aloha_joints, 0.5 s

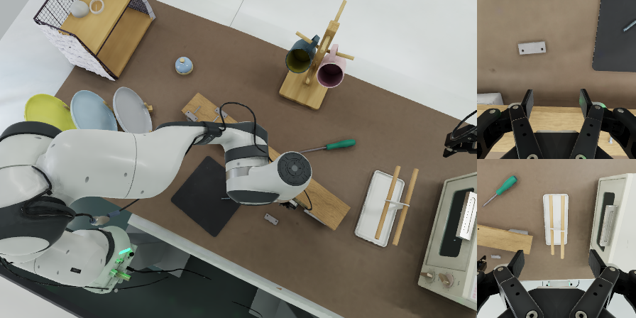R joints -1 6 6 -79 -2 82 6, 565 -369 381, -5 -5 -100, 0 -100 5, 88. L joints 1 20 -59 -116 19 125 129, 373 -37 88, -3 0 -100, 22 98 -1, 63. Camera 228 16 979, 23 10 -97, 41 -91 0
[0.017, 0.356, -1.025, -2.024, 0.340, 2.182, 2.253, 0.71, -0.025, 0.110, 0.102, -1.375, -0.042, 1.427, 0.103, 1.00]

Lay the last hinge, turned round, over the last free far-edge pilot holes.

[-0.118, 0.364, -0.977, -2.109, 0.403, 2.288, 2.035, 0.71, -0.025, 0.110, 0.102, -1.375, -0.042, 1.427, 0.103, 1.00]
